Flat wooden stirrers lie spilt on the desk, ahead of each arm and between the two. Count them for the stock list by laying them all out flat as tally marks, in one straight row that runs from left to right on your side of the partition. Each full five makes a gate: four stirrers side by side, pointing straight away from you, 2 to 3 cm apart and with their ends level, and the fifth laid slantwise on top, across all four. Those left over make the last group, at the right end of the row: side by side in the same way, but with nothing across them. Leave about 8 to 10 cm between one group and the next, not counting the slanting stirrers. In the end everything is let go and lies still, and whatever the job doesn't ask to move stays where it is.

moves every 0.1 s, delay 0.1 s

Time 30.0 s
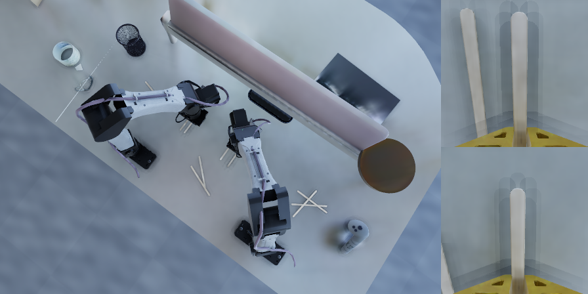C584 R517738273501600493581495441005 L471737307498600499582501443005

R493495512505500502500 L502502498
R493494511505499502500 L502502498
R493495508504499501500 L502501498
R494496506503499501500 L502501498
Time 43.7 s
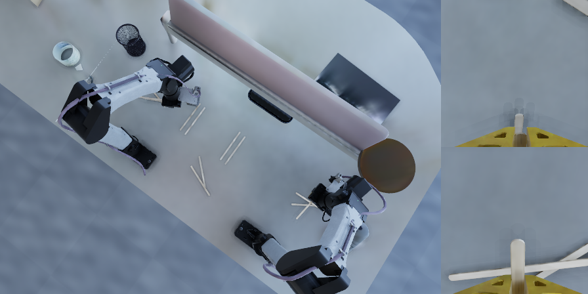C584 R587730226499600499572500431005 L454730323499600499490499401005

hold
R490500508 L506499499500497500500
R480499516 L512499497500494500500
R471498523500499500500 L516500496500488500500
R468497524 L518502493499484501500
R467498523500501500500 L517505493498480502500
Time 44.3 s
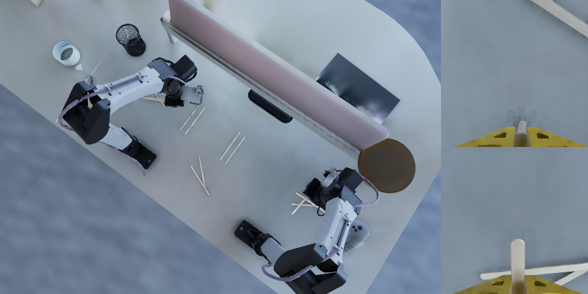C584 R581729232499600499574500433005 L457728323501600501495501400005

R466499523500501500500 L517507493498478503500
R466500522 L516508493498478503500
R467499522500501501500 L516508492498477502500
R468498523 L516508493498477503500
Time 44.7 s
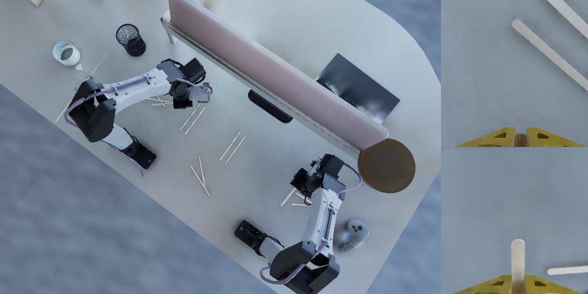C584 R570728240499600499576500435005 L464728321501600501512501401005

R469498525500501500500 L516508493498477503500
R468500527 L517508493498477503500
R467503525 L516509493498477503500
R467505523498502501500 L516509493498478502500
